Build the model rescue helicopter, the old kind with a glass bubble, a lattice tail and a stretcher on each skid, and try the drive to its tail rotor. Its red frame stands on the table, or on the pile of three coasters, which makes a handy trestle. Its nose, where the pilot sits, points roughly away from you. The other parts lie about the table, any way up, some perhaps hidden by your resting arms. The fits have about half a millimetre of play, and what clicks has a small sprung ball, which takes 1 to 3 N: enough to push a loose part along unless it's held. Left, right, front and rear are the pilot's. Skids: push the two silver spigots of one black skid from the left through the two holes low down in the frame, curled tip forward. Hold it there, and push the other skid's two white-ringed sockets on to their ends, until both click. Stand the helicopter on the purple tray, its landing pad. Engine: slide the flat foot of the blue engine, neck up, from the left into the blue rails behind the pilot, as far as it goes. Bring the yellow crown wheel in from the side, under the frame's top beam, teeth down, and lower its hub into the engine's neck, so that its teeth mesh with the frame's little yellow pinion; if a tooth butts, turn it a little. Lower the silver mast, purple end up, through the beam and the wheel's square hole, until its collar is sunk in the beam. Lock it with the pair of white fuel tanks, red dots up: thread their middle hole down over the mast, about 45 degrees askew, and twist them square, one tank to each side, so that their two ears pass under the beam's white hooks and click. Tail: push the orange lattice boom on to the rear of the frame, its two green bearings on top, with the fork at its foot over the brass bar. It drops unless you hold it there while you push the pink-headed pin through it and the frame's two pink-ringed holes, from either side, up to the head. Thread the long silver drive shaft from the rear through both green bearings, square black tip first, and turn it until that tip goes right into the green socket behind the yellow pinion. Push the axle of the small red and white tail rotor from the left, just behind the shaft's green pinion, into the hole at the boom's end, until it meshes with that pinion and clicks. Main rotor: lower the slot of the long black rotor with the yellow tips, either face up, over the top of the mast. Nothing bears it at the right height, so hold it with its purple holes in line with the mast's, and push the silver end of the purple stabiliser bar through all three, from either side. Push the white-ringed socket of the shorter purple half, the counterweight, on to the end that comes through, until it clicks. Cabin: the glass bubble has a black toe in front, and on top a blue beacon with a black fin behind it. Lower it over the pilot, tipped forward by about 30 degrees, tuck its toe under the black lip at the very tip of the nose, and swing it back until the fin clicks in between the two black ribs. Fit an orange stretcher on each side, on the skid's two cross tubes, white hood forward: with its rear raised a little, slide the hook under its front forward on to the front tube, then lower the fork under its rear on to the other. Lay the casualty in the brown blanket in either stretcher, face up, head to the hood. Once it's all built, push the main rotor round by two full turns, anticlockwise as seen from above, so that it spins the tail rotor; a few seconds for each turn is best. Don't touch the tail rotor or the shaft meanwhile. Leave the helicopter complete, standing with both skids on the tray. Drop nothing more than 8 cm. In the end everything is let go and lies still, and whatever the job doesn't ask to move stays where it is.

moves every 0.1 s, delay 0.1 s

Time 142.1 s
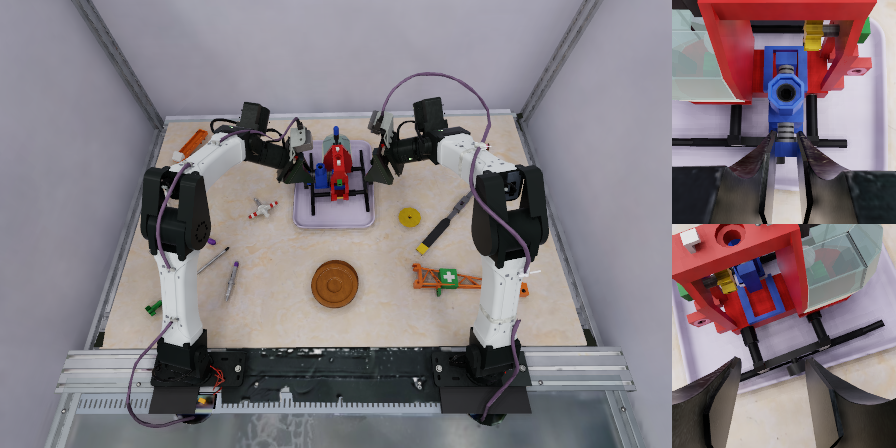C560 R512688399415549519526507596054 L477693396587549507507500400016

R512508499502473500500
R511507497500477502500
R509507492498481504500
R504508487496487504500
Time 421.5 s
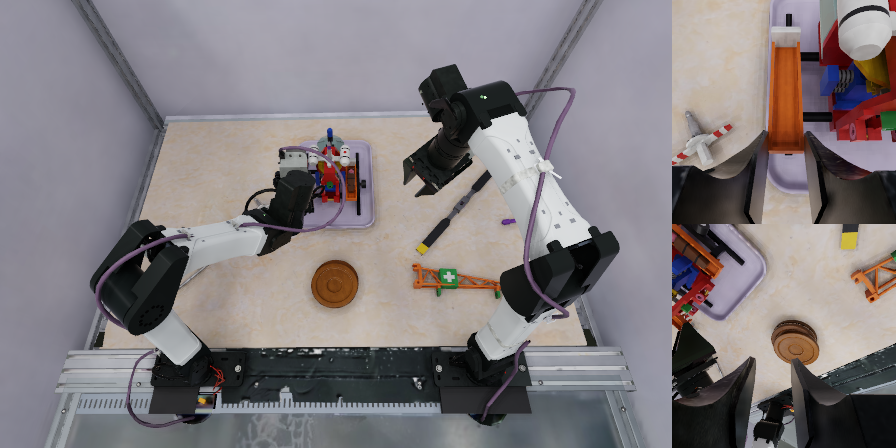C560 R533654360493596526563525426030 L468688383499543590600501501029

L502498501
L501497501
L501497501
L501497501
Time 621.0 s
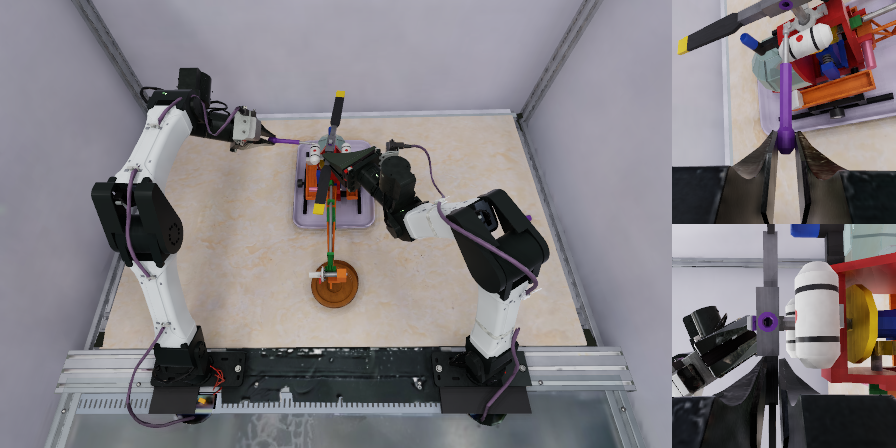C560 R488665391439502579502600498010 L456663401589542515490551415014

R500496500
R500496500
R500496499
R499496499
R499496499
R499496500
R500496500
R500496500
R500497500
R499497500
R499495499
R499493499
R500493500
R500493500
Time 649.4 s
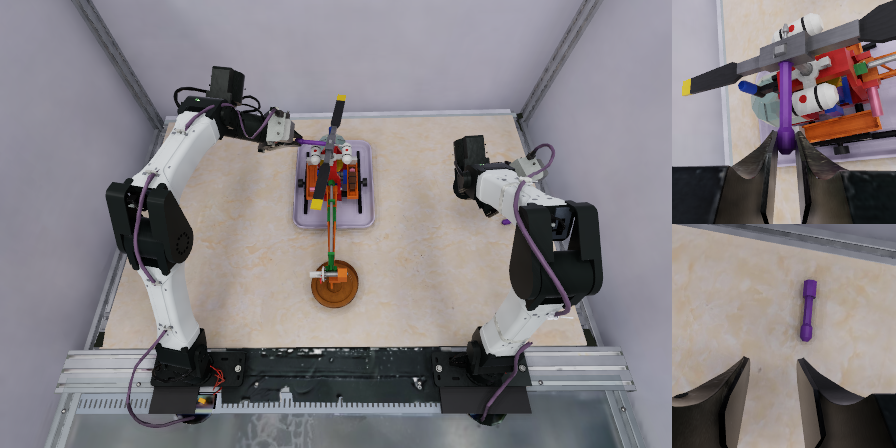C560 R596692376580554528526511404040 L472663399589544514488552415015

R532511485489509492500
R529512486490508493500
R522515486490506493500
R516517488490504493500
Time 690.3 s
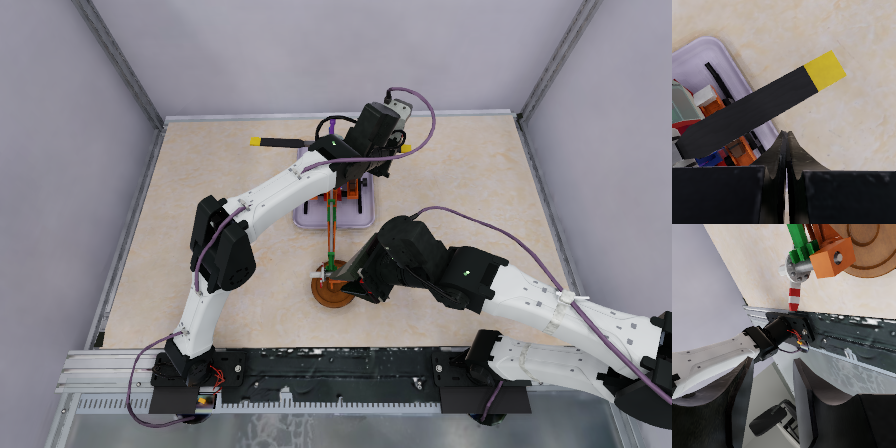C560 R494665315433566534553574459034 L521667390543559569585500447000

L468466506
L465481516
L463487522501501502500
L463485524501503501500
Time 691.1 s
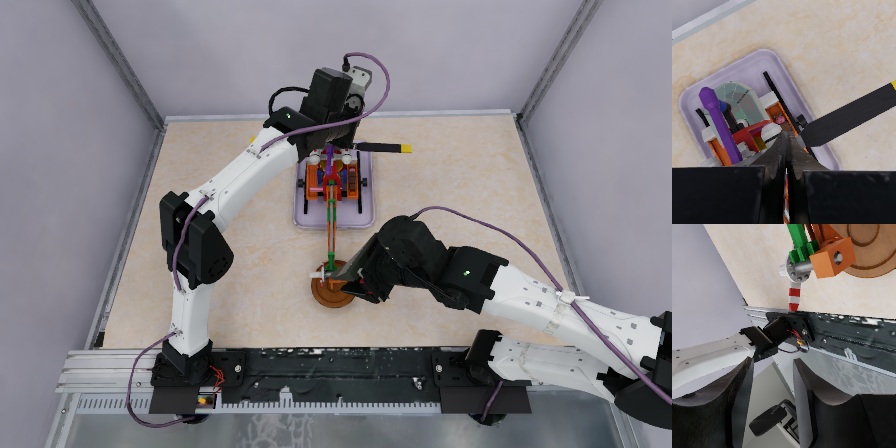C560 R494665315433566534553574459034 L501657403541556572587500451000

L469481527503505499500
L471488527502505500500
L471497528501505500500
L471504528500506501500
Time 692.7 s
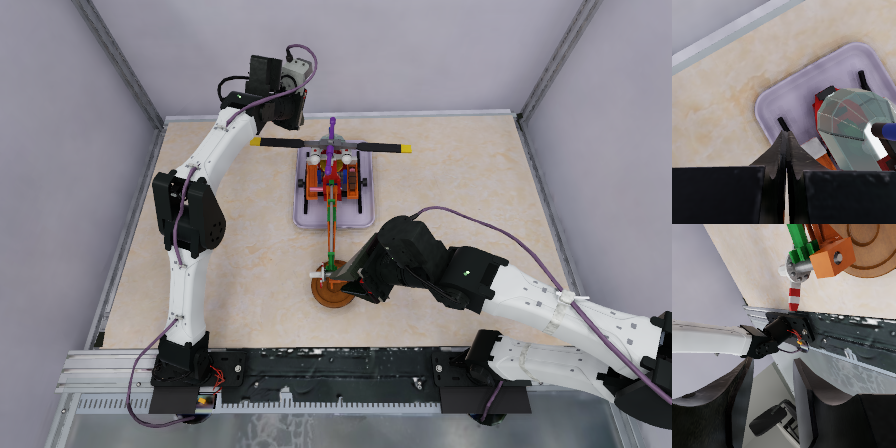C560 R494665315433566534553574459034 L470674428540562568587499450000

L492481486507503498500
L487476473507503498500
L486464469509503497500
L489459465510504497500
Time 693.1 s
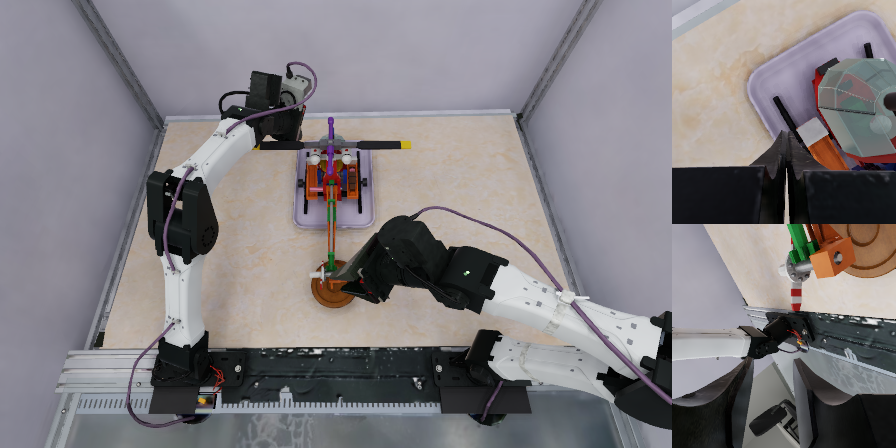C560 R494665315433566534553574459034 L468681421539565565586498449000

L492461464510503497500
L496468469509503497500
L501476467507503497500
L504481465506503498500
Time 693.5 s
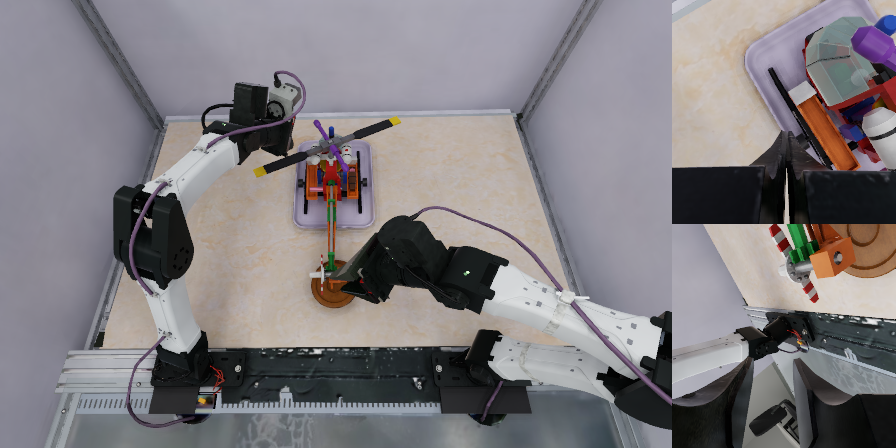C560 R494665315433566534553574459034 L464675409540562568586499449000

L508483464505503498500
L516481461505502498500
L521479463506501497500
L521481466505500497500
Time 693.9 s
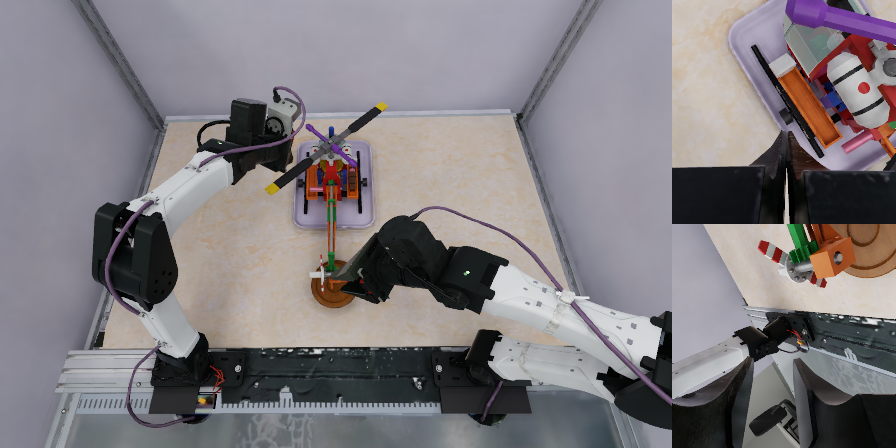C560 R494665315433566534553574459034 L465675397542561567585500447000

L525483468505500497500
L527484470504499498500
L527486472504498498500
L531487475503498498500
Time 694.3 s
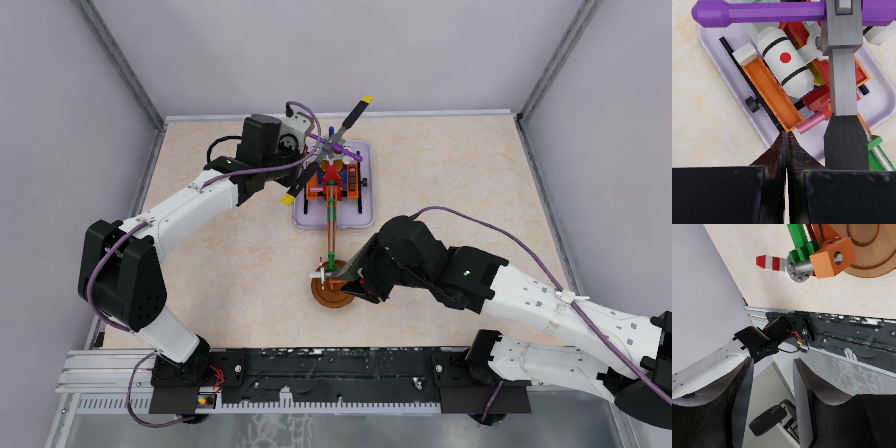C560 R494665315433566534553574459034 L474674386544560567584501445000

L533487479503497497500
L532487483503497497500
L536488487502497497500
L537489493502497498500
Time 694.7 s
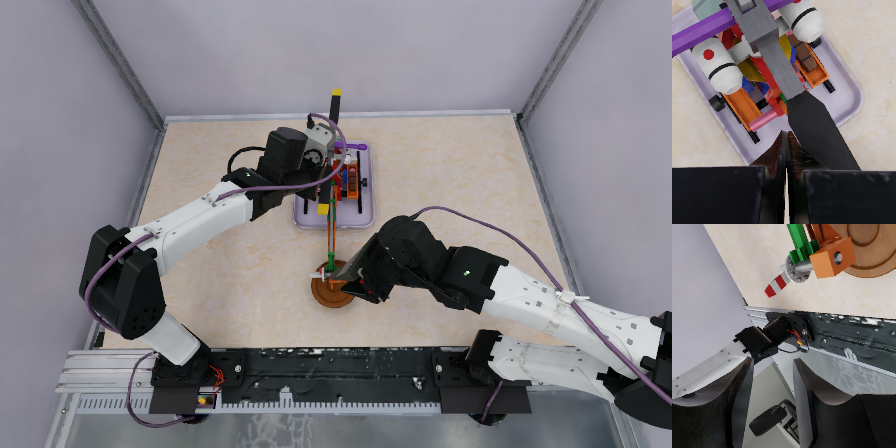C560 R494665315433566534553574459034 L485673378544559567583501445000

L537489498502497498500
L528491502502497498500
L522493503501497499500
L518493505501497499500
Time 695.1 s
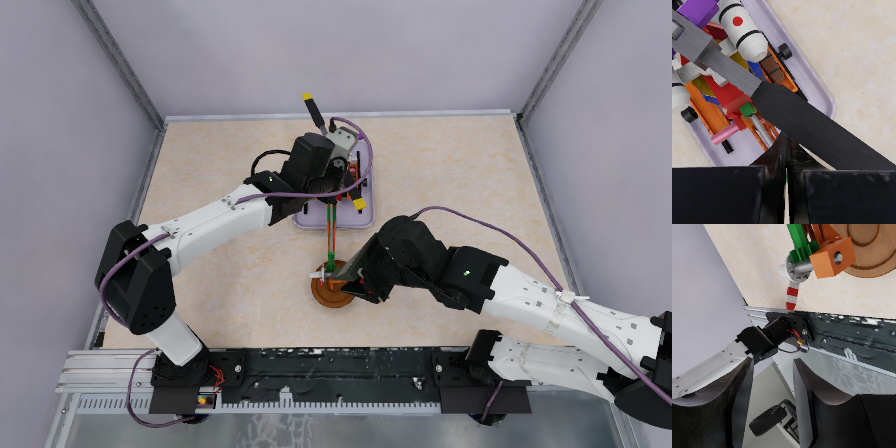C560 R494665315433566534553574459034 L495672376544558568583501445000

L520491507
L519493505
L516495503
L513495502
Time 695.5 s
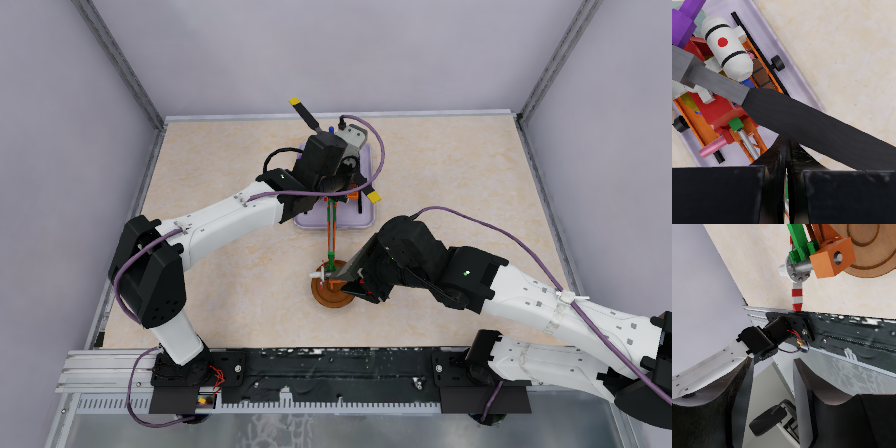C560 R494665315433566534553574459034 L500671377544557570584501446000

L512495501
L512495501
L513495501
L510496501
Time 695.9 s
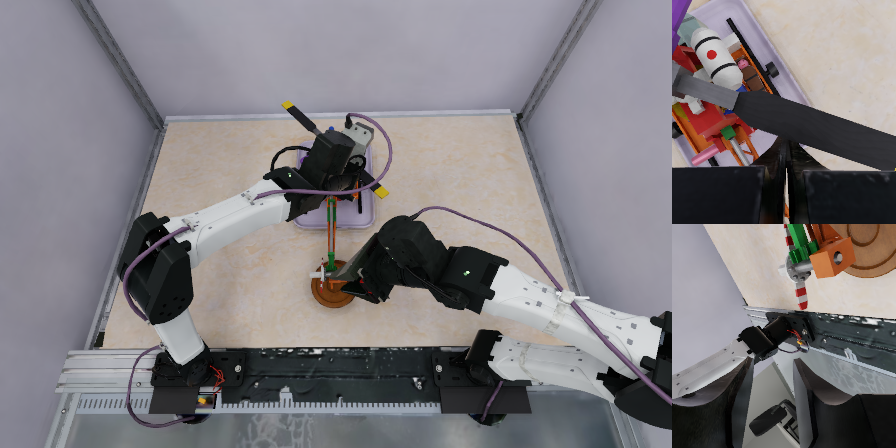C560 R494665315433566534553574459034 L504671378544556570585500447000

L507497500
L504497499
L503496499
L503496499
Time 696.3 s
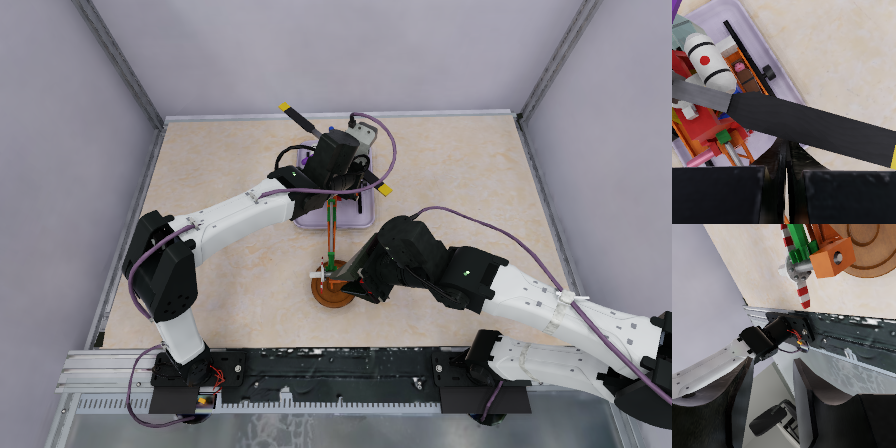C560 R494665315433566534553574459034 L504671378544557570585500447000

L504496499
L503497500
L502499500
hold
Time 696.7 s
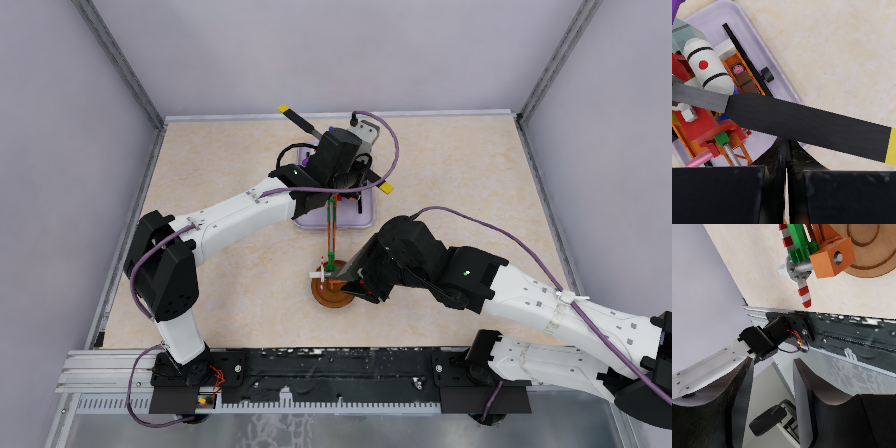C560 R494665315433566534553574459034 L505670378544556570585500447000

hold
hold
L514499507
L527498514
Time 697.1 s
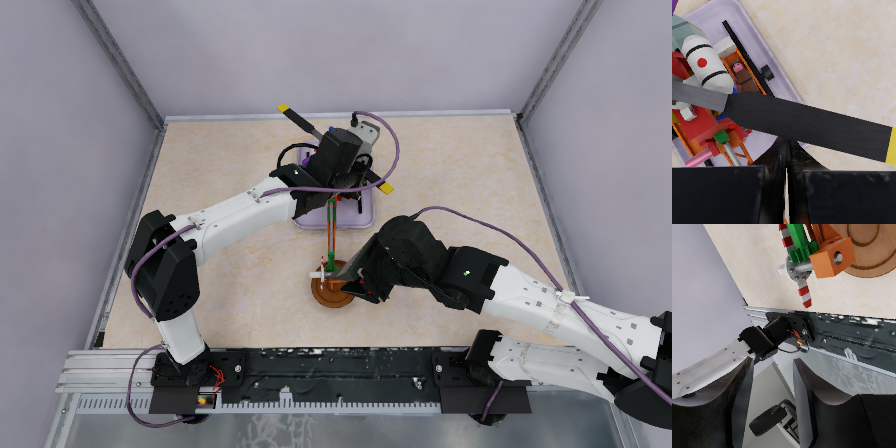C560 R494665315433566534553574459034 L505670378543557570585501447000

L531499516
L531503518
L527504520
L523501526
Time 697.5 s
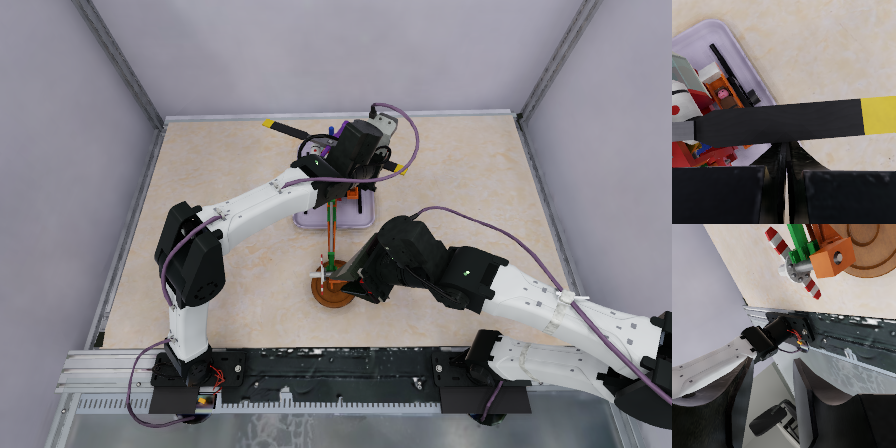C560 R494665315433566534553574459034 L516670384544556570585500447000

L519501528
L509500521
L503497516
L493487499
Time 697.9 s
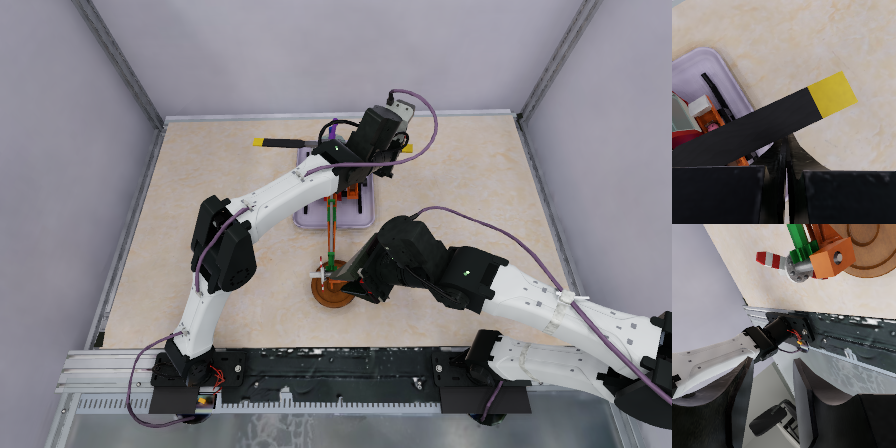C560 R494665315433566534553574459034 L525669392544556570585500447000

L486476486
L480469477
L475456473
L468452488
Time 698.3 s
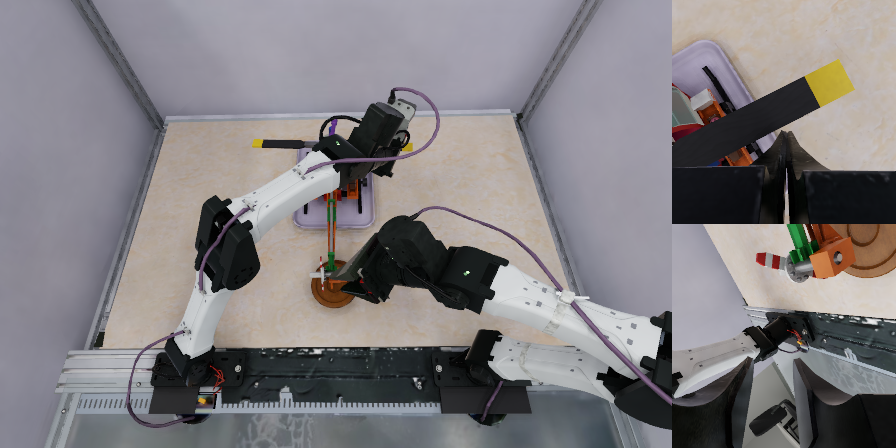C560 R494665315433566534553574459034 L522668390542559569585501447000

L464458505503500497500
L461472519503500498500
L457485528
L456488531502501500500
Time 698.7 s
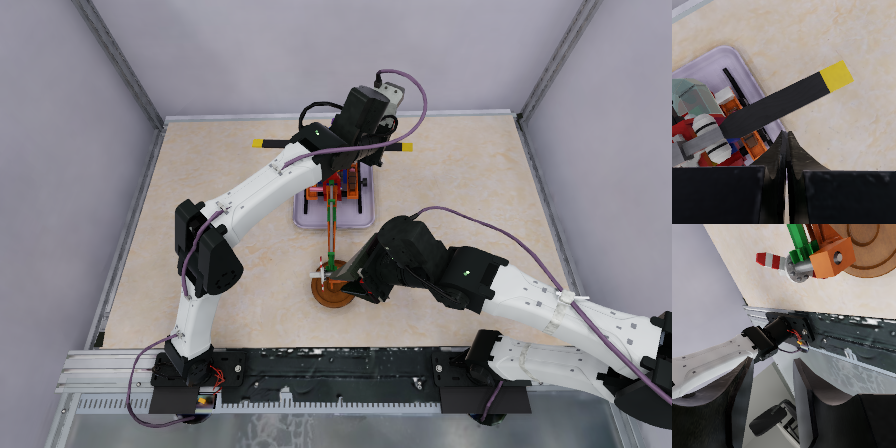C560 R494665315433566534553574459034 L515657391543556571586500448000

L460485528502503499500
L464481526503505499500
L466478526504506498500
L467475527505506498500
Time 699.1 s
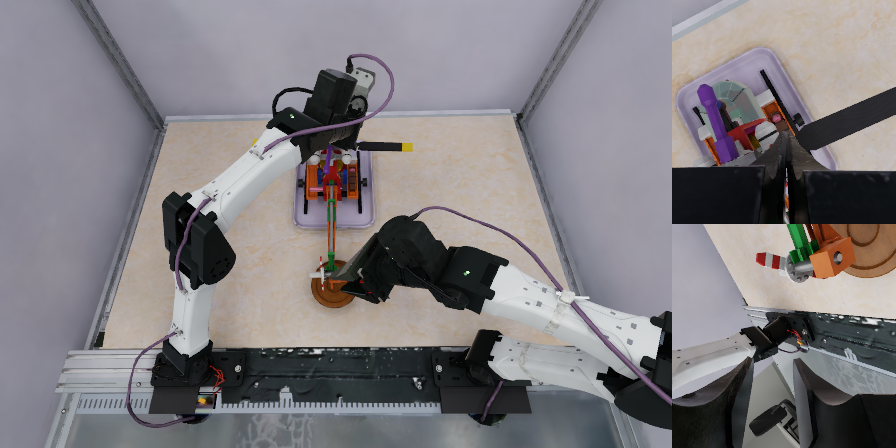C560 R494665315433566534553574459034 L502657402540557572587500451000

L467480529504505498500
L467487529503505499500
L469495530502506500500
L469505530501506501500
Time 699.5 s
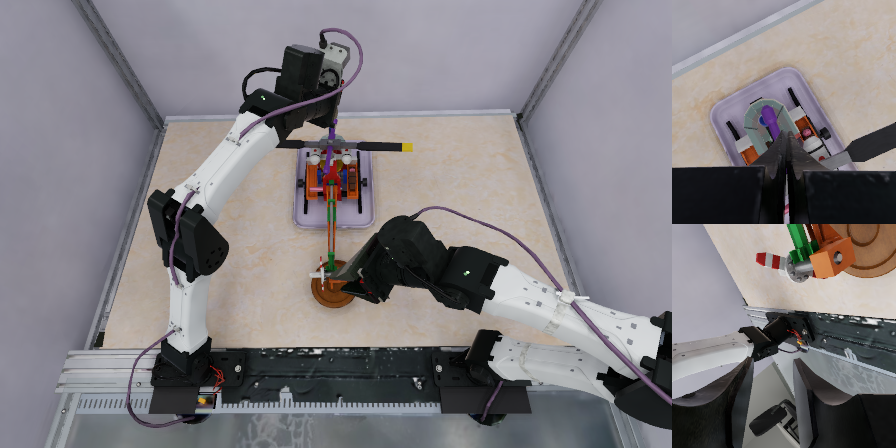C560 R494665315433566534553574459034 L490649413542551575587500451000

L468507530501506501500
L469506529501506500500
L469503529502506500500
L469502530502506500500
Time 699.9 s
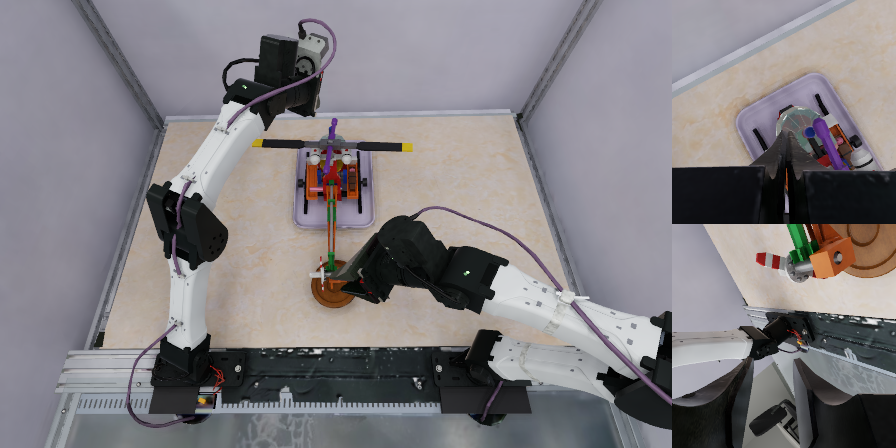C560 R494665315433566534553574459034 L481651422542551575587500451000

L472504525501506500500
L482520514499505501500
L490536502496505503500
L498536496496505503500
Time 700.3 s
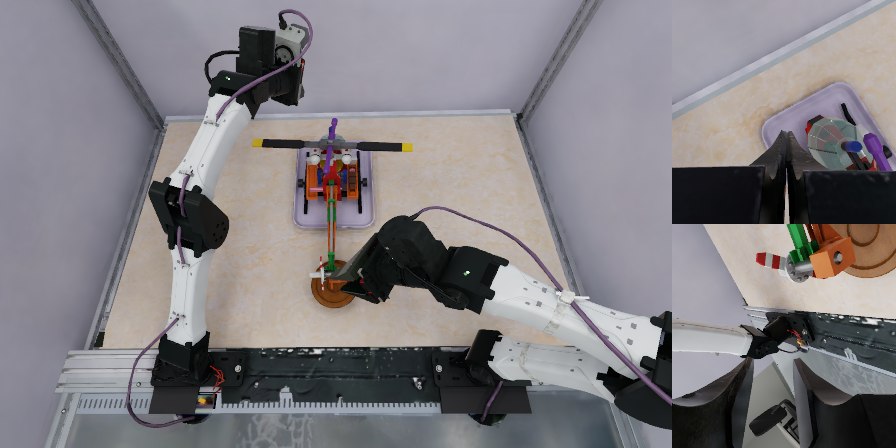C560 R494665315433566534553574459034 L471655430542551575587500451000

L500524495499505502500
L501506499504505500500
L501501499506505499500
L499498497506505499500
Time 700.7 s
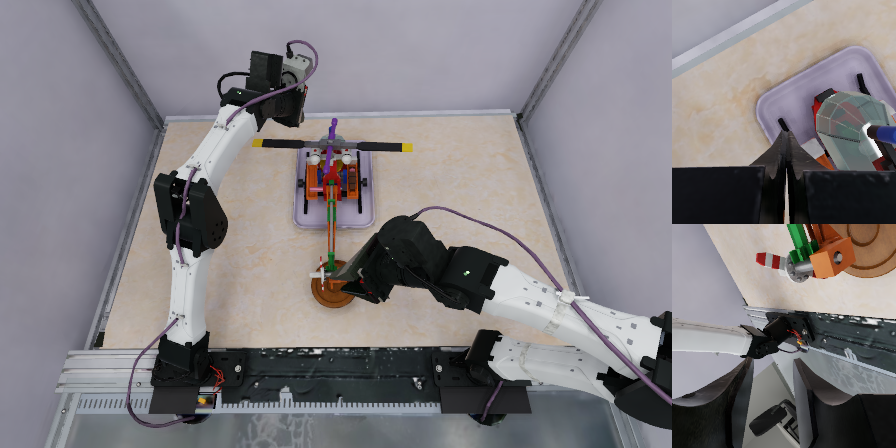C560 R494665315433566534553574459034 L470674428539562568587499451000

L494486489507504498500
L489474482509504497500
L484466471510504496500
L483460466511504496500
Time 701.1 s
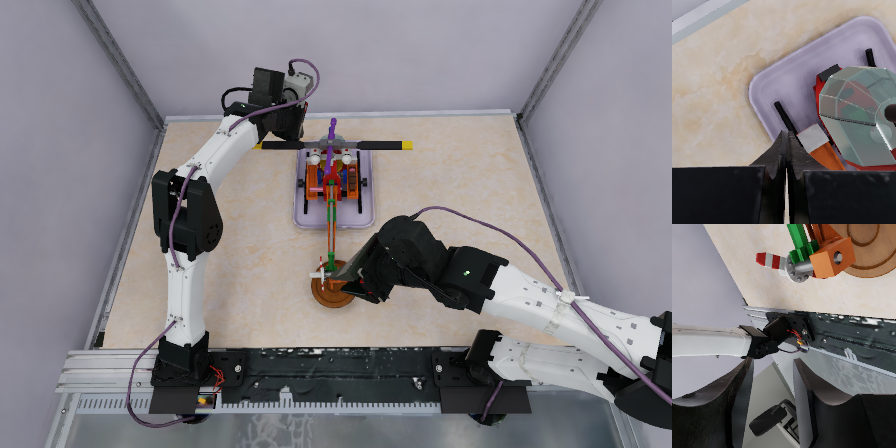C560 R494665315433566534553574459034 L469681423539565565587498450000

L488462463511504496500
L492468462511504496500
L495476466509504497500
L501482464507503497500
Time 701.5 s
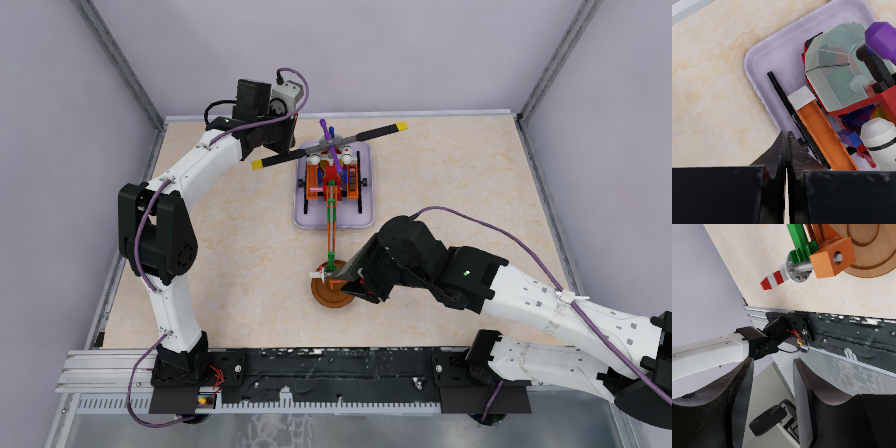C560 R494665315433566534553574459034 L465675410540563567586499449000

L506483463507503497500
L510485462506503498500
L517484461506502497500
L520482464507501497500
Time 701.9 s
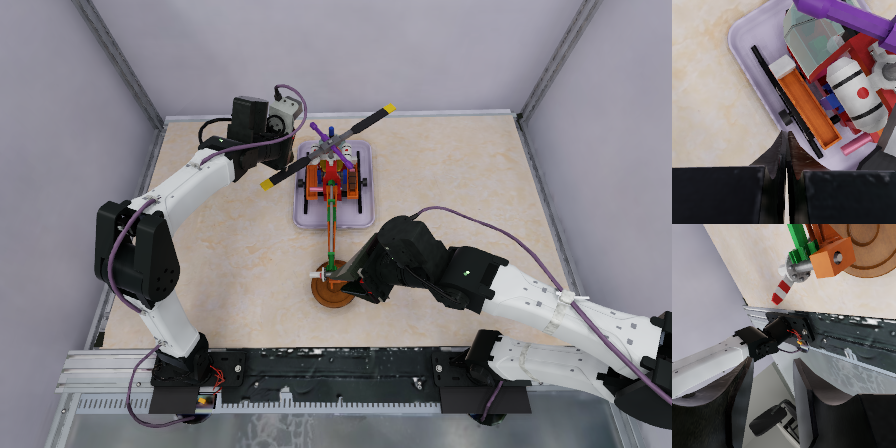C560 R494665315433566534553574459034 L466674398542562567585500447000

L519486467506500497500
L523488468505499497500
L526489471504498497500
L525490474504498497500
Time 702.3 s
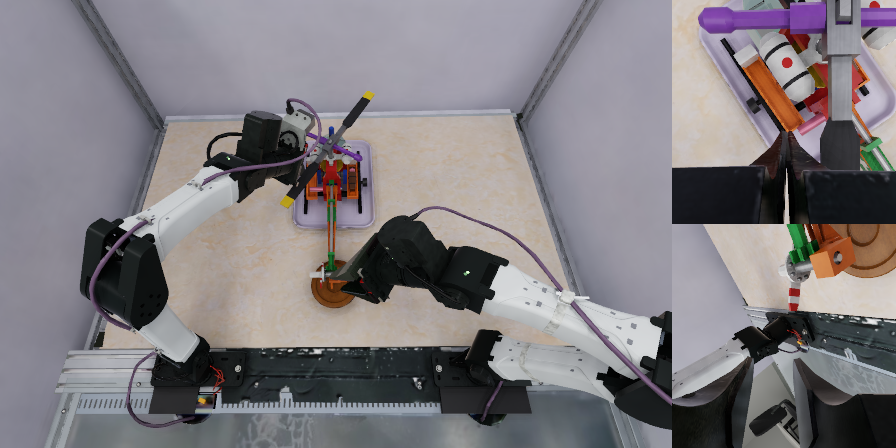C560 R494665315433566534553574459034 L474673387543560567584501445000

L530491477504498497500
L532491480504497497500
L531491484503497497500
L535491490503497497500
